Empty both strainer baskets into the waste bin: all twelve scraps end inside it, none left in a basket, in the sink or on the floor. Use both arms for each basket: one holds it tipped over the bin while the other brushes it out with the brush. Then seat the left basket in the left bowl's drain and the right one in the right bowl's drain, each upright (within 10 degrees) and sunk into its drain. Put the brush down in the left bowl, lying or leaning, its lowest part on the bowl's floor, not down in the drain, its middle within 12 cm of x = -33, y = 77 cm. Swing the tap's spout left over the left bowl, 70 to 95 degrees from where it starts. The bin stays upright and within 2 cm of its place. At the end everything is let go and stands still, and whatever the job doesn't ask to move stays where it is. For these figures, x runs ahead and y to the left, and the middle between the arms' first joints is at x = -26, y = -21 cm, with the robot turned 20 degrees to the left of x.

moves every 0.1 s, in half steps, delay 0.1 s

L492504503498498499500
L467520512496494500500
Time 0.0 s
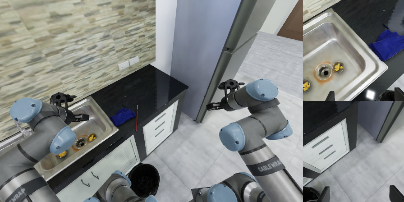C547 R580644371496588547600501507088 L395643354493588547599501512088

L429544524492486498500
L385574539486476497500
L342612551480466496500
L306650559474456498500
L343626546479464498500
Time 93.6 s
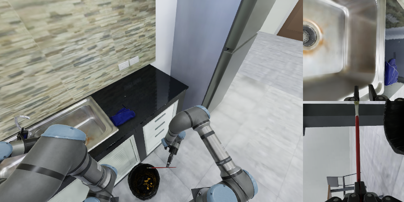C547 R518803344457517411511599513005 L344690353550564559542423549018

R341306545549504480496
R374344529539504486496
R374328513537508490496
R371310496537510494496
R365282477537514499496
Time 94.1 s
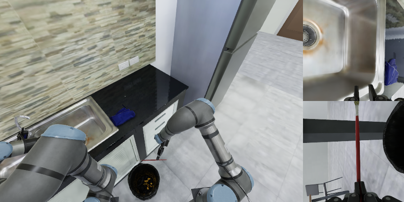C547 R497778350459540418520592535005 L344691353550564559542423549018

R395322476529512501496
R399308460527514505496
R408300443525514509496
R411284424525514513496
R421276409521516516496
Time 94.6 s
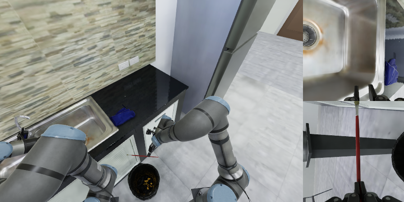C547 R480749346453552429523585548005 L344691353550564559542423549018

R435282400518514518496
R454302399513514518496
R469328405509510518496
R482362418506508514496
R490400438505506512496
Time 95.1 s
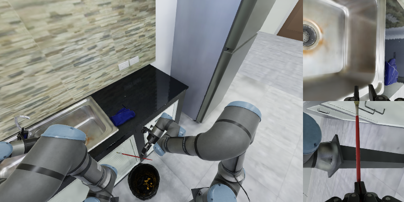C547 R471719332444554437520582554005 L344691353550564559542423549018

R495436459503504508496
R497462476
R498480486
R499490493
R500494496
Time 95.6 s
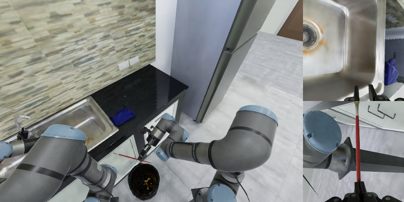C547 R470709326440553439517582554005 L344691353550564559542423549018

R501496498
hold
hold
R490498506
R463498519501502498496
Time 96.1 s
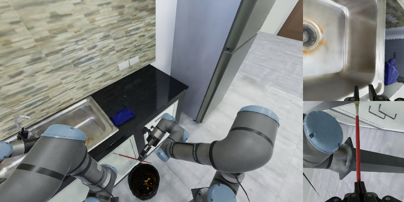C547 R470708326440553440517582554005 L344691353550564559542423549018

R422494540505506496496
R371492565505512494496
R318488585509516491496
R267484599509524491496
R307486579505520494496
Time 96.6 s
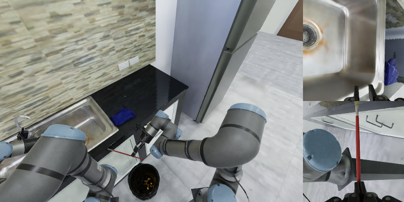C547 R456707333439555443521581555005 L344691353550564559542423549018

R277484580505524496496
R251480575503528499496
R296486558502524501496
R265482555501528503496
R246478545496532507496
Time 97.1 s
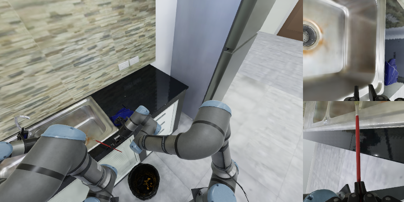C547 R422704344433558453530579554005 L344691353550564559542423549018

R295482533497526505496
R278480523493530510496
R276478513489530512496
R270476503487532516496
R282476494484530517496
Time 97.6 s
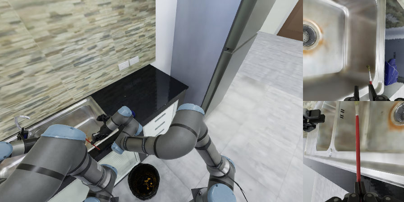C547 R389700349425554462534581547005 L344691353550564559542423549018

R314478488485526515496
R362484488487520511496
R410492491492512507496
R448498495495508504496
R474502498
